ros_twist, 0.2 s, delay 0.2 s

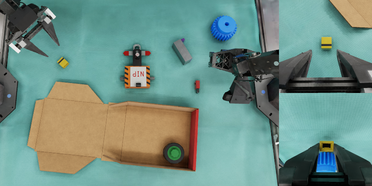R 121 -289 33, 40 0 -92, 3 100 1, 23. L 141 266 66, -46 -53 -71, -75 66 -1, 43. Camera -160 13 786, 22 -2 -98, -1 -100 2

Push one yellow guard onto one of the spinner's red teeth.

right_twist: {linear: {x: -0.006, y: 0.007, z: -0.017}, angular: {x: 0.01, y: -0.51, z: -0.01}}
right_gripper: {position: 0.000}
left_twist: {linear: {x: 0.000, y: 0.000, z: 0.000}, angular: {x: 0.00, y: 0.00, z: 0.00}}
left_gripper: {position: 0.044}
